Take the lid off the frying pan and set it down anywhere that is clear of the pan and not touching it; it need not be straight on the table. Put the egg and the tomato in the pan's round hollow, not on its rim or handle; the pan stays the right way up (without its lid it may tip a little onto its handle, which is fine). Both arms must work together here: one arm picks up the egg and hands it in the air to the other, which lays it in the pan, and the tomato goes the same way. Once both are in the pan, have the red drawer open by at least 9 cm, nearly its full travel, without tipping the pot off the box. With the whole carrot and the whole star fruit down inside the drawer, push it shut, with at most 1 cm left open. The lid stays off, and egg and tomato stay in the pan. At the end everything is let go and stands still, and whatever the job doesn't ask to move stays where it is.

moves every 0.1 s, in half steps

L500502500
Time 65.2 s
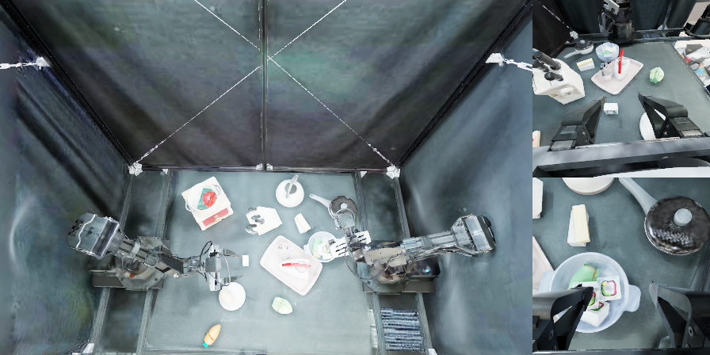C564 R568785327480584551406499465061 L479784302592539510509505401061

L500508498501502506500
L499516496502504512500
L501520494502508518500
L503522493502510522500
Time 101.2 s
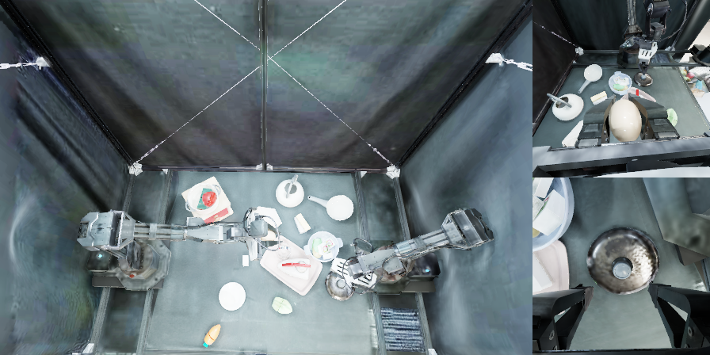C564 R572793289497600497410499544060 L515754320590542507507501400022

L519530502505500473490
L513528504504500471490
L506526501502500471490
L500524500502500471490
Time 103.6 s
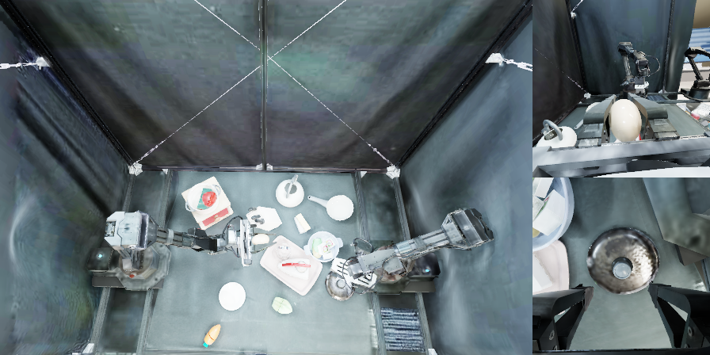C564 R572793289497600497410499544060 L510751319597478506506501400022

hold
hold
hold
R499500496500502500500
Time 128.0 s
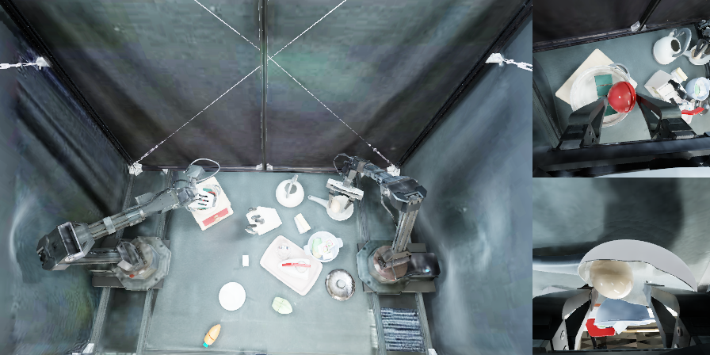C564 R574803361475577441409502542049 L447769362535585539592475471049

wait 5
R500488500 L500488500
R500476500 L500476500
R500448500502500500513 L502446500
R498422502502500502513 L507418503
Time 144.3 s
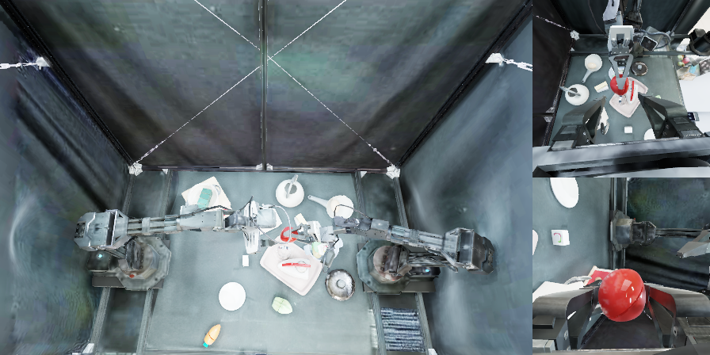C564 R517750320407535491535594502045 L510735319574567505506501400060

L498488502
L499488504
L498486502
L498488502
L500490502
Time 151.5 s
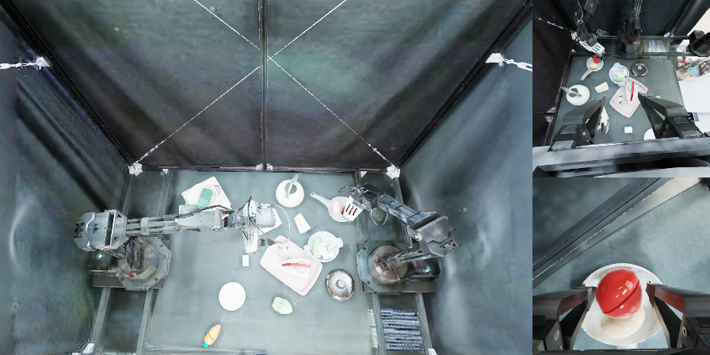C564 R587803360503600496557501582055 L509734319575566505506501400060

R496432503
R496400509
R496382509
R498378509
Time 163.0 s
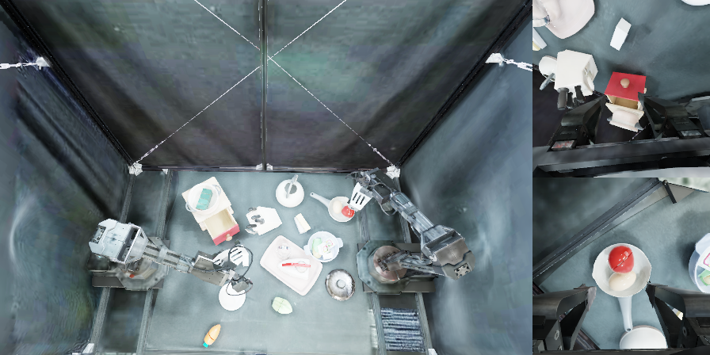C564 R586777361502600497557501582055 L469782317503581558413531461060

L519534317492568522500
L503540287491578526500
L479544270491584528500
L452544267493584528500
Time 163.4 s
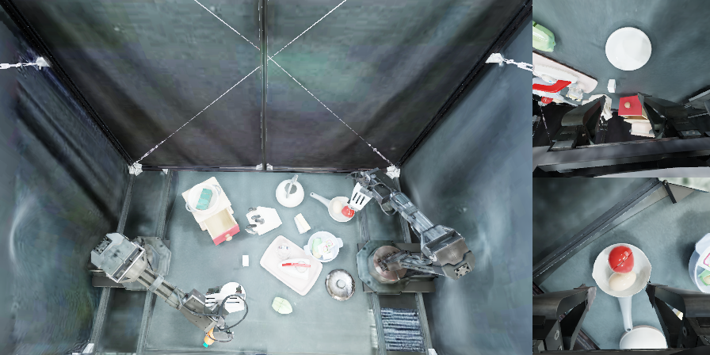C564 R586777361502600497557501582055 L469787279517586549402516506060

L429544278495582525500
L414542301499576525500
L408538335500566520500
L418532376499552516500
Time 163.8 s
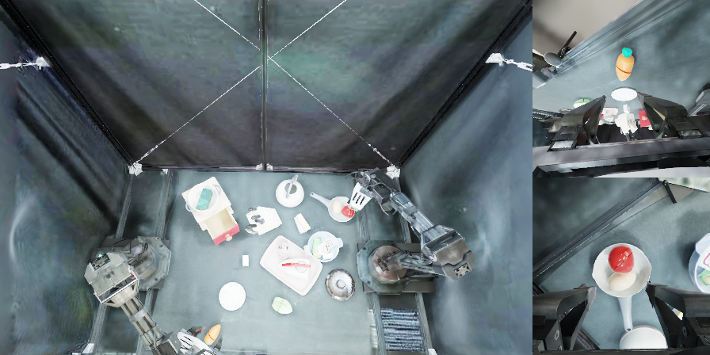C564 R586777361502600497557501582055 L454793245526589537414504550060

L442524424500532512500
L473518467502514508500
L492512491
L498510500
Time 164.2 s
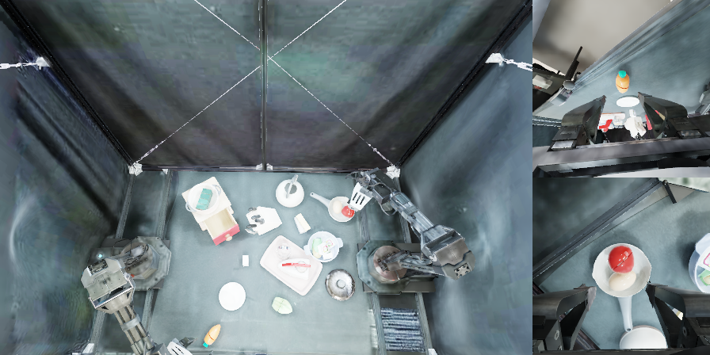C564 R586777361502600497557501582055 L449794238527590534419502559060

L498510502
L498510502
L498510502
L500504502
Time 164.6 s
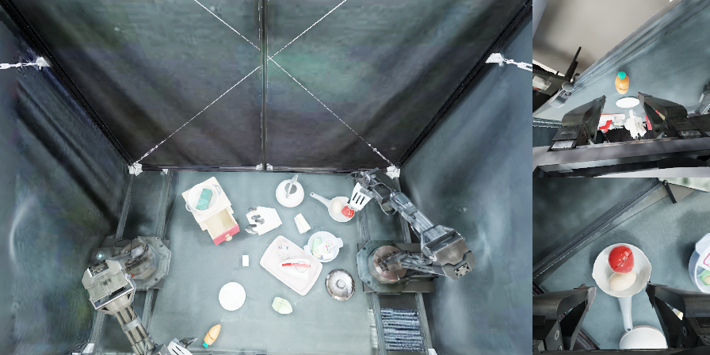C564 R586777361502600497557501582055 L449795238526590535419501559060

hold
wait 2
L503514505500498500493
L504528509500496500493
L511552522502496500493
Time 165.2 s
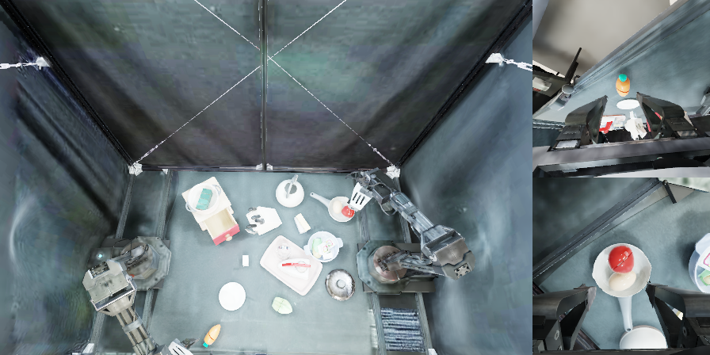C564 R586777361502600497557501582055 L449798238526590534419501559054

L513570534502494500500
L513564534
L512552530
L506534521
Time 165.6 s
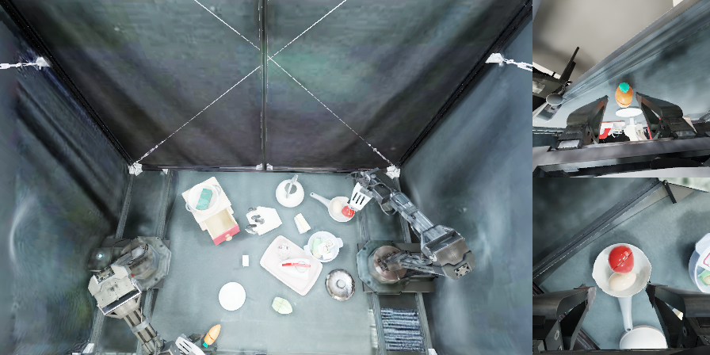C564 R586777361502600497557501582055 L451807241525590535418501557051

L503520516
L498512513
L498508511
L498506511
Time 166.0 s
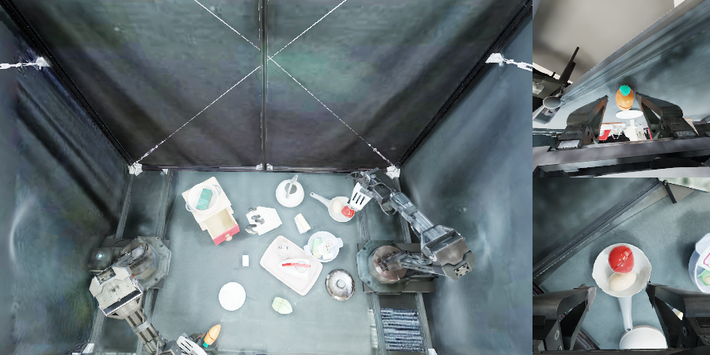C564 R586777361502600497557501582055 L452809242526590534418501557051

L498506513
L498506513
L498504511
L499502504
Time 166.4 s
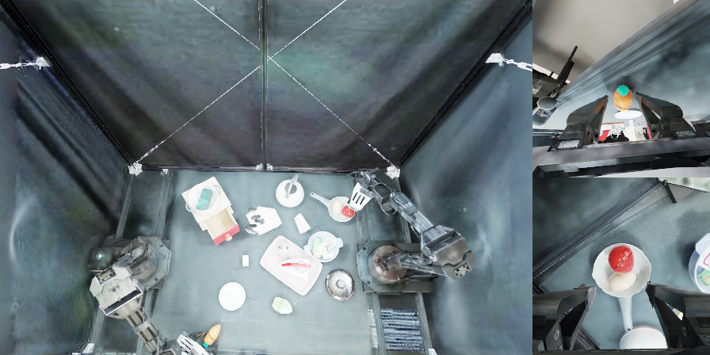C564 R586777361502600497557501582055 L452809243525590535418501557051

hold
L500500500500500500466
L500500500500500500466
L500500500500500500479
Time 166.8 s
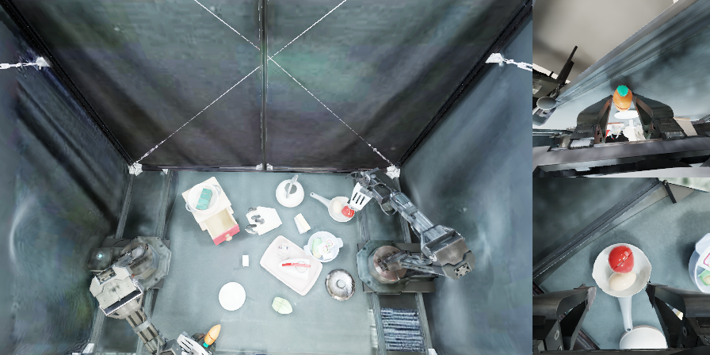C564 R586777361502600497557501582055 L452809243525590535418501557034

L500500500500500500485
L500500500500500500485
L500500500500500500485
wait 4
L500488500
L500476500
L500446500
L501418496
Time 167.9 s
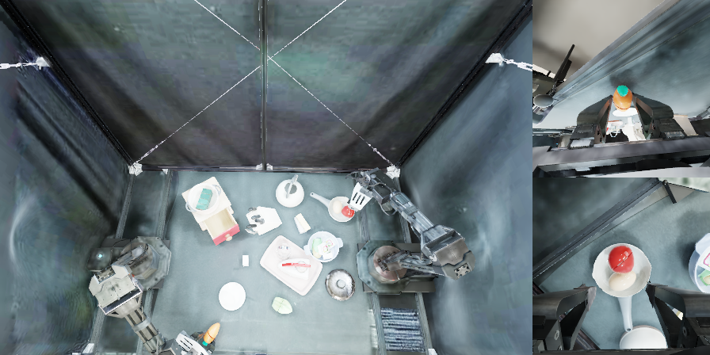C564 R586777361502600497557501582055 L451806244524589538417499556034

L504416491
L504432491
L506456491
L504472491
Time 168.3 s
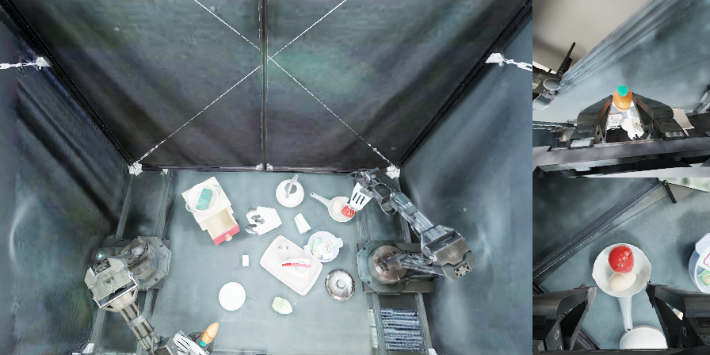C564 R586777361502600497557501582055 L451798244524589538417499556034

L504478489
L504480489
L506480489
L506480489
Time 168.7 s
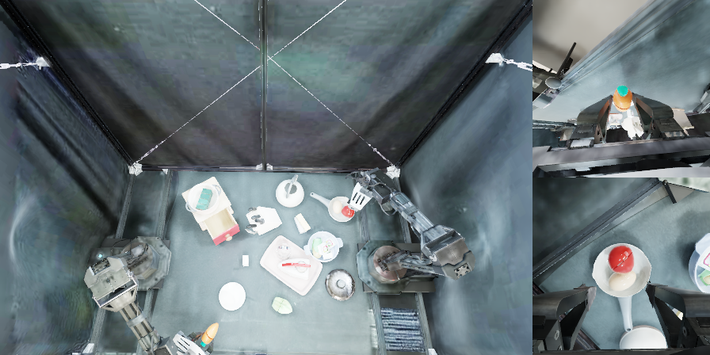C564 R586777361502600497557501582055 L451797244525590537417500556034

L504486491
L501492496
L502496498
hold
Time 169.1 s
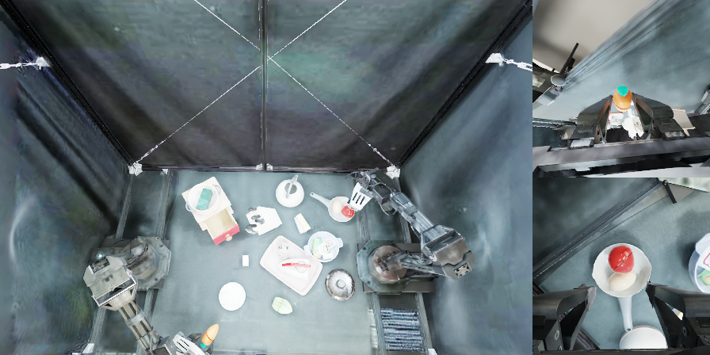C564 R586777361502600497557501582055 L452796243525590536418501557034

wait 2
L503500505
L514496518496494503490
L526492540495486503490
L541490565491478506490
L549490590489472506490
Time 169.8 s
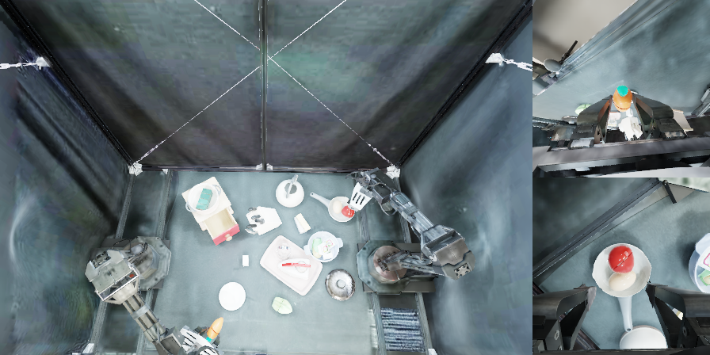C564 R586777361502600497557501582055 L457793250521592533413502549034

L551488612485466507490
L550486627483460505490
L546482640480458504490
L538482651478456500490
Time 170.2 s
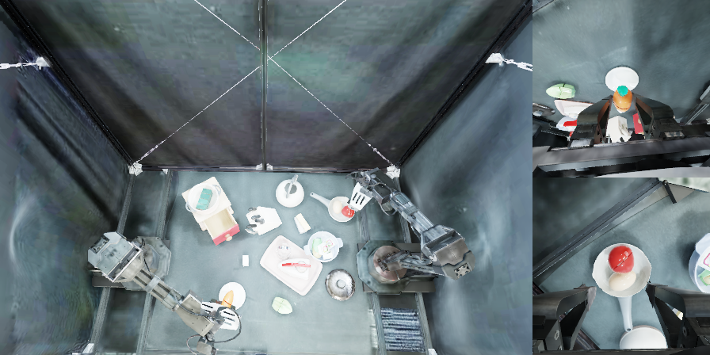C564 R586777361502600497557501582055 L468789272512596526404505527034

L526482660477452498490
L514480662477450496490
L501482661476452494490
L490482657478452490490
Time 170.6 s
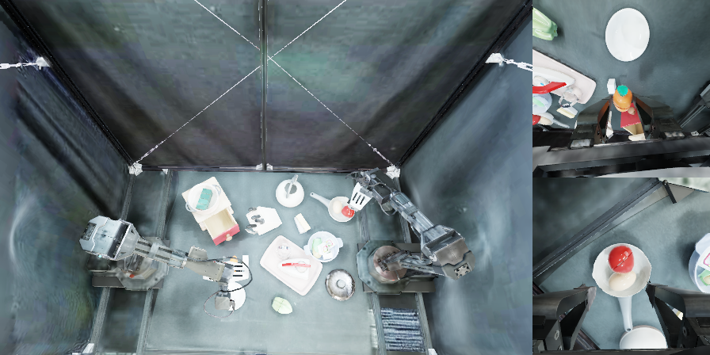C564 R586777361502600497557501582055 L472783302510598515401511497034

L481482651481452487490
L471486640483456487490
L464488627485458487490
L459492612487462488490
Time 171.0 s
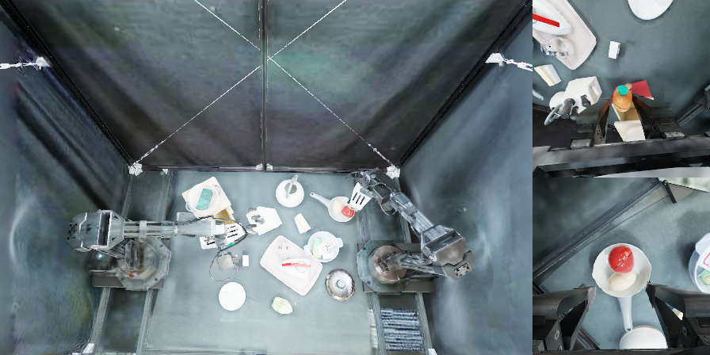C564 R586777361502600497557501582055 L468777327517598510407519469034

L459496592490466490490
L463500573492472491490
L469502551495480495490
L479508529495488497490
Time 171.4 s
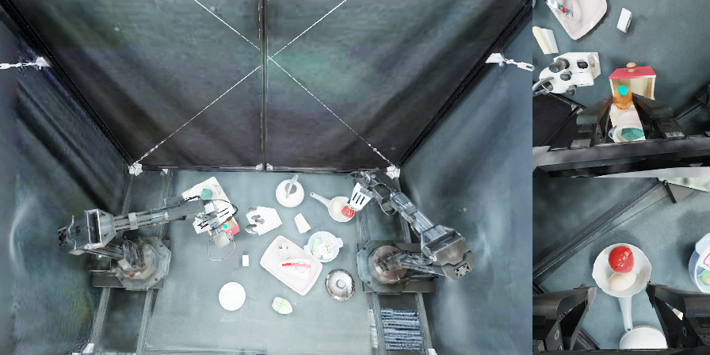C564 R586777361502600497557501582055 L462774340523597510414525455034

L488514511496494501490
L494518499
L495518495497498505490
L495518495
L497518495
L497518495
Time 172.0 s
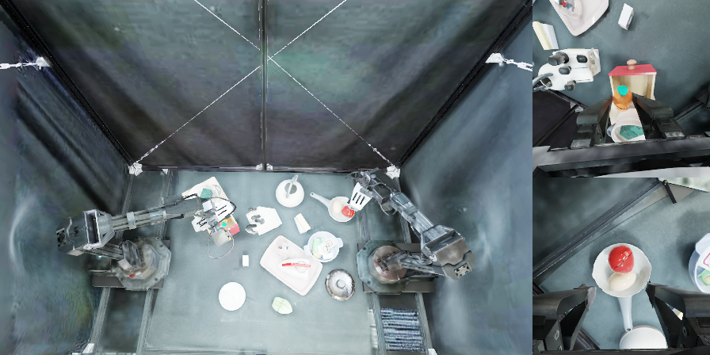C564 R586777361502600497557501582055 L461774342523597510415525454034

L497516495
L499514496
L500512498
L500506498
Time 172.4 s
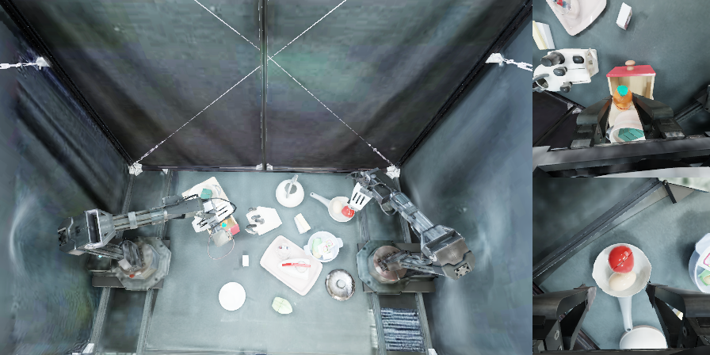C564 R586777361502600497557501582055 L461776341522597509415524453034

hold
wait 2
L500512502
L498524502
L497542505
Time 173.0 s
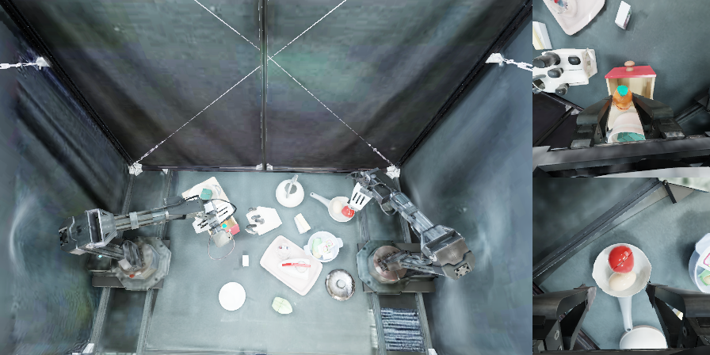C564 R586777361502600497557501582055 L461779341522597509415523453034

L496556509
L496558513
L496556519
L496552519
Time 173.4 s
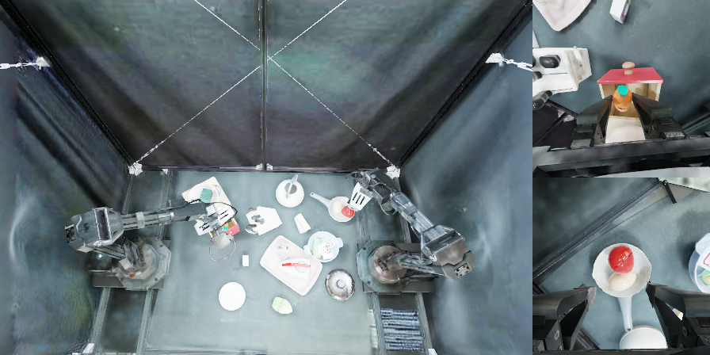C564 R586777361502600497557501582055 L461789343522597509415523453034

L496550519
L495546517
L495544517
L494534513
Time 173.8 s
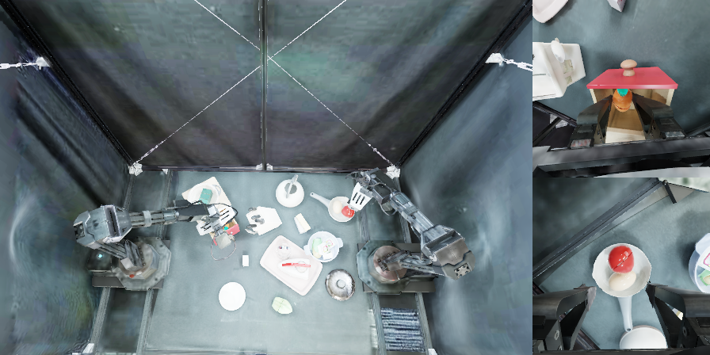C564 R586777361502600497557501582055 L460797345522597509415523453034

L494528511
L498514509
L495506507
L497502505
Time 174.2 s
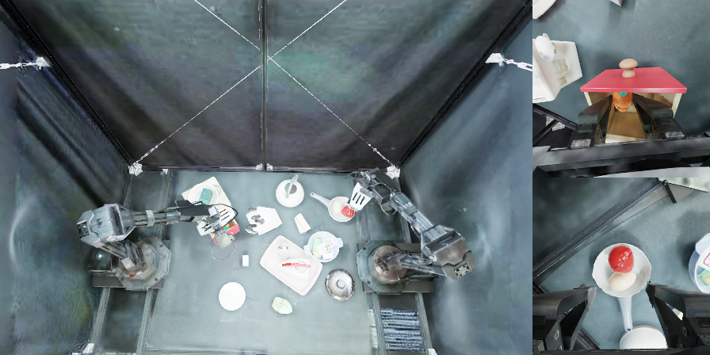C564 R586777361502600497557501582055 L460800345522597509415523453034

L497500505
L497498505
L497500505
L497498505500502500514
L498498502500502500509
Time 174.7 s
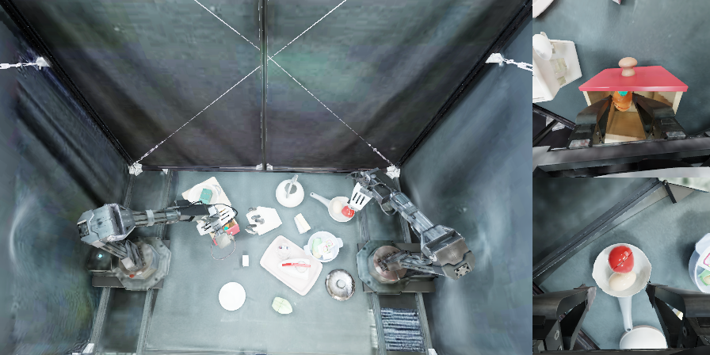C564 R586777361502600497557501582055 L460800346522597509415523453039

L498498502500500500505
hold
hold
hold
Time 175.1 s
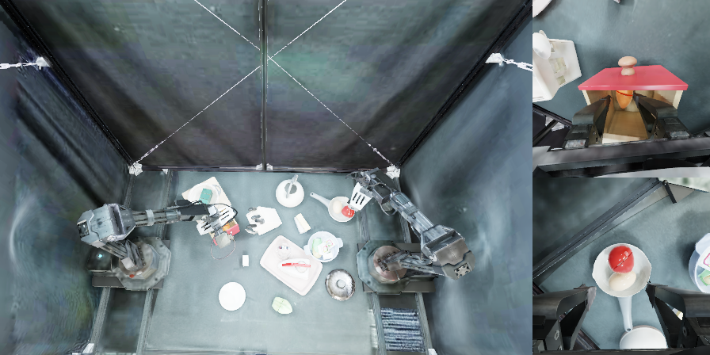C564 R586777361502600497557501582055 L460800346521597509415523453042

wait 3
L498486498
L495472497
L491440496
L489412494
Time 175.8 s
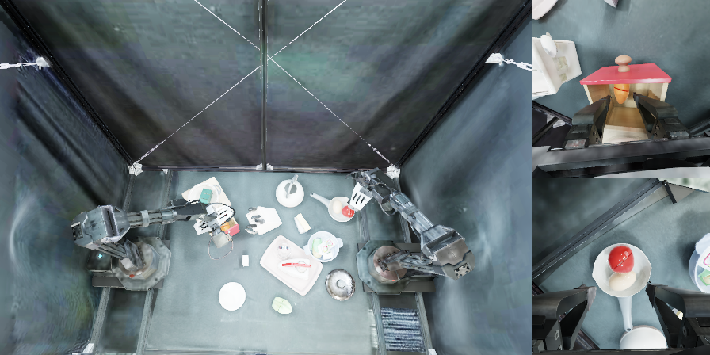C564 R586777361502600497557501582055 L457794345520598508414522453042

L496396489
L505390485
L511414482502500498520
L515438481502502498520
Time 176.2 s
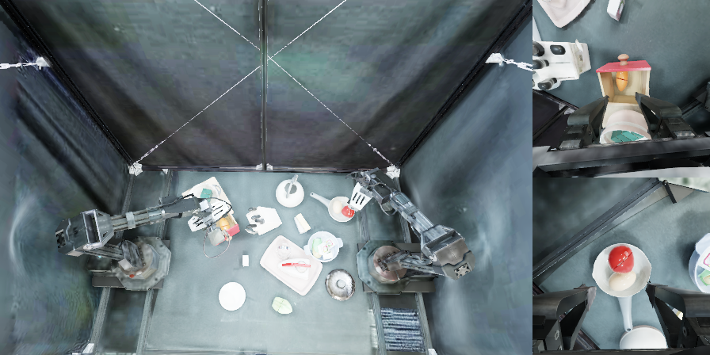C564 R586777361502600497557501582055 L456779343520598508415522452055

L514464489502502498511
L513480493
L512488498
L510492498
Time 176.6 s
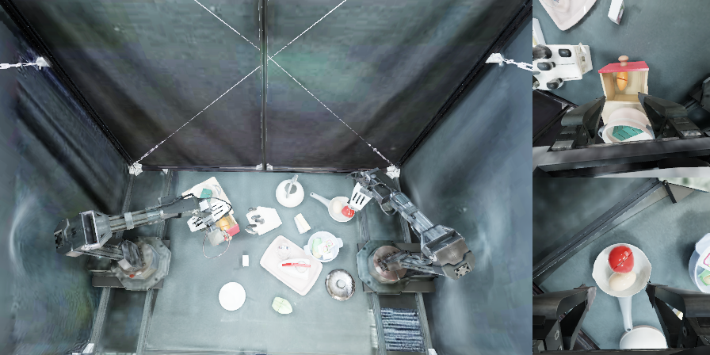C564 R586777361502600497557501582055 L456777342520598508415522453060

L512490498
L512490498
L509494496
L506496499
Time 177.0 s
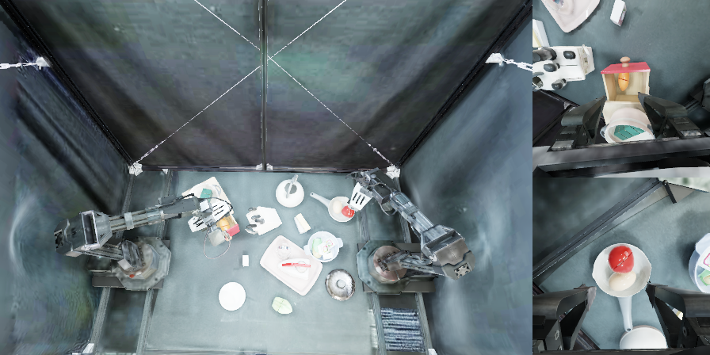C564 R586777361502600497557501582055 L458776342521597509415523453060

hold
hold
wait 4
L500488498
L500476500
